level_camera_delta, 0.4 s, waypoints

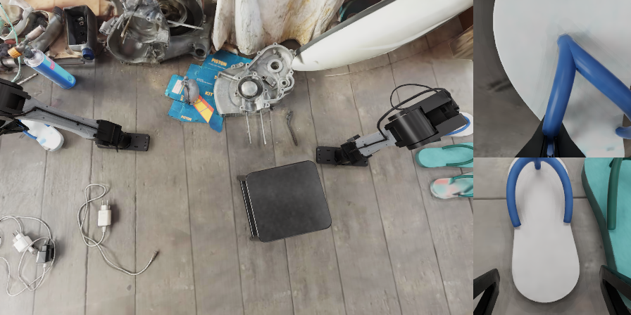R 750 846 284, 74 67 3, 7 -3 -100, 97. L -817 837 276, 9 100 -1, 85 -7 52, 5. Camera 890, 0 98 19, 100 0 0

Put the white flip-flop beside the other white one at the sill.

R456448526498487491501 L514418515499483515495
